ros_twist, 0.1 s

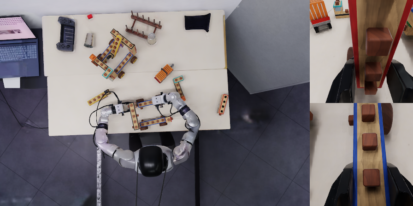R 314 -25 57, -9 70 -71, 99 14 1, 31. L 299 109 80, 14 -95 -26, -99 -14 -2, 31. Camera 240 -24 1505, 5 -1 -100, -9 -100 0

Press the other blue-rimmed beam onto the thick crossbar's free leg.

right_twist: {linear: {x: -0.002, y: 0.005, z: 0.007}, angular: {x: 0.00, y: 0.00, z: 0.00}}
right_gripper: {position: 0.000}
left_twist: {linear: {x: 0.000, y: 0.000, z: 0.000}, angular: {x: 0.00, y: 0.00, z: 0.00}}
left_gripper: {position: 0.000}
